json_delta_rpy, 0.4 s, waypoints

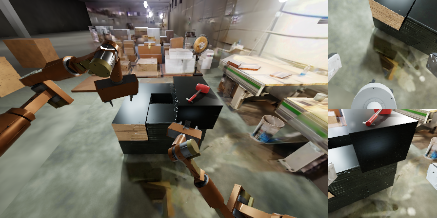R 572 -141 411, 85 -38 -37, -41 -91 0, 84. L 582 213 571, 40 21 -89, 48 -88 1, 84. Base. Camera 116 0 883, 79 0 -61, 0 -100 0

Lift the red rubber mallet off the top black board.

{"right": {"position": {"x": 0.1, "y": 0.1, "z": 0.1}, "rotation": {"roll": -0.1, "pitch": 0.0, "yaw": -0.1}}, "left": {"position": {"x": 0.1, "y": 0.3, "z": 0.0}}, "base": {"forward": 5.8, "left": 0.4, "turn_left": -0.2}}
